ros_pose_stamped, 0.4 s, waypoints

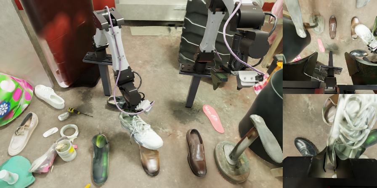R 283 -32 198, 12 36 -93, 95 -32 0, 17. L 310 344 502, 39 8 -92, 20 -98 0, 86. Camera 866 121 1019, -66 -12 -74, -19 98 0
right_pose: {position: {x: 0.2827, y: -0.0321, z: 0.1976}, orientation: {x: -0.798, y: -0.571, z: -0.157, w: 0.112}}
right_gripper: {position: 0.0169}
left_pose: {position: {x: 0.3095, y: 0.3444, z: 0.5015}, orientation: {x: -0.974, y: -0.097, z: -0.202, w: 0.022}}
left_gripper: {position: 0.0865}

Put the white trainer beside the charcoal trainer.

right_pose: {position: {x: 0.3253, y: -0.0354, z: 0.1732}, orientation: {x: -0.904, y: -0.387, z: -0.166, w: 0.070}}
right_gripper: {position: 0.0000}
left_pose: {position: {x: 0.3094, y: 0.3444, z: 0.5015}, orientation: {x: -0.974, y: -0.096, z: -0.202, w: 0.022}}
left_gripper: {position: 0.0870}
